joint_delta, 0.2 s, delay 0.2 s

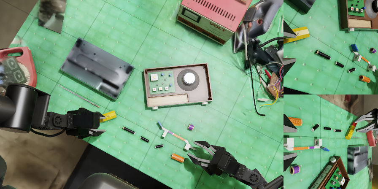R joints -31 -57 88 -85 -27 -22 30, 267 -131 58, 1 83 -55, 100 0 1, 37. L joints -34 75 -103 -121 37 11 11, 191 189 53, 29 -52 -80, -88 -48 -1, 36. Camera 202 35 1059, 14 8 -99, 48 -88 0

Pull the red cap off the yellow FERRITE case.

R543359521289583627412505 L579562475501577382637504
